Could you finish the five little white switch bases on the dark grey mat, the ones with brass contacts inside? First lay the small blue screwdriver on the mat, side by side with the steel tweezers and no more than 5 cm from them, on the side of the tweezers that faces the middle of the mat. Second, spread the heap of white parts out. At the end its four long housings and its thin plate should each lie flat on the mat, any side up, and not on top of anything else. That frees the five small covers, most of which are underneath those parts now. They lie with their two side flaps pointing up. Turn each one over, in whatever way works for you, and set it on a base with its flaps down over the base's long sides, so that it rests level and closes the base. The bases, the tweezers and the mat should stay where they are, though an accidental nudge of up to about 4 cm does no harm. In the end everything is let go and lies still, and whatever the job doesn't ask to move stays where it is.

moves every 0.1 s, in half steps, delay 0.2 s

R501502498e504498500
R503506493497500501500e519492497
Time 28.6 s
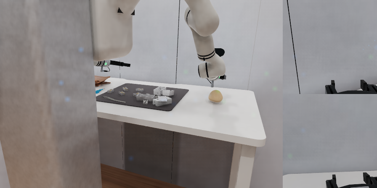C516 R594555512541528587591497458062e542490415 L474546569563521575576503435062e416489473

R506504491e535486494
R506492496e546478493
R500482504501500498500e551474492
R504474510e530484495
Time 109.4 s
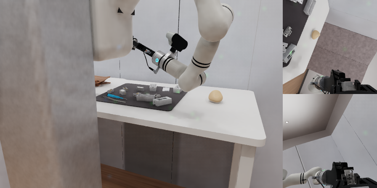C516 R492511482440469574564538567026e549493394 L491512483592513462525408529036e387483473

R526538483484502491500 L464516531516502504500
R519554506471506482500 L477542536529506507500
R521560513466508478515 L484550539532508511500
R521562513466508478515 L486552540532508511500e522474537
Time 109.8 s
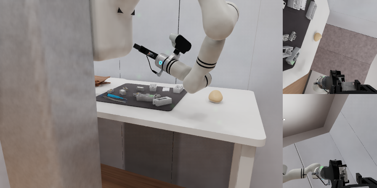C516 R495516479440477576565540564031e552491391 L485515487591518462527406521036e387481475

R521564513466506478509 L486554542535508510500
R519562512468506478500 L483554543534508512500
R519560512468508478500 L484554541532508511500
R517560511465508480500 L484556541534508512500
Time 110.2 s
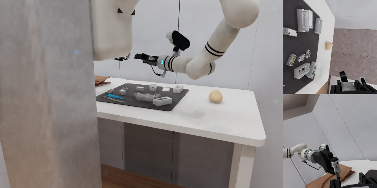C516 R497529482442506581575544550045e561485385 L482526495587533463534406495036e391477481

R517562511465506480500 L486556540532508511500
R515560510468506478500 L486554540532508511500
R511554511468506478500e497504501 L486556540532508511500
R508550507467506480500 L486554542535508510500
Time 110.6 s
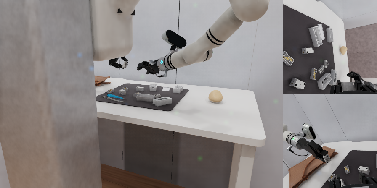C516 R501542485450534579584542535045e564481384 L478538504581549468540414469035e396475484

R503542503467506480500 L487552538534506512500
R499536502467504480500 L486550535532508511500
R495532502466504482500e486510551 L484542528533508509500
R498530506467506480500e489504571 L490534524533506509500
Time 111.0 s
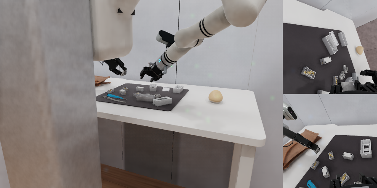C516 R504552487461560570591535521045e562483387 L476549512576562478543428446035e398474485

R498522510470504479500 L491526518535508510500
R496520509470502479500 L486526518534508512500e461492491
R495516507470502479500 L488524519535508510500e464490492
R496510505469504481500 L488522519535508510500
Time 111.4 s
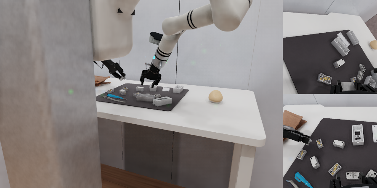C516 R505559487475580554596525508045e559484400 L474556517570571490544447427035e393475483

R491502505483502489500 L492514510519506506500
R493502506481502488500 L493512508519504506500
R501510498474504483500 L493514512527504509500
R494502504483500489500 L496510505519506506500
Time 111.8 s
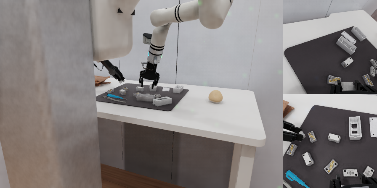C516 R506562488486591538599514502045e554481416 L472560520566576502542465416035e388474481

R490504503479502487500 L496508505522506504500
R502508501471506482500 L495510507531506508500
R492502503483502489500 L496510500532508511500
R490498503 L497508501531510508500
